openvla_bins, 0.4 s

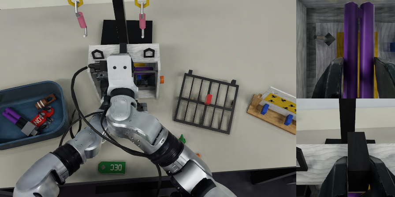R -57 -97 621, -3 -80 60, 100 -3 2, 16. L -41 -68 695, 45 -81 37, -3 40 92, 26. Camera 709, 0 -41 -91

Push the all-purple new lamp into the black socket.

128 128 128 128 128 128 0 125 123 130 128 129 131 39
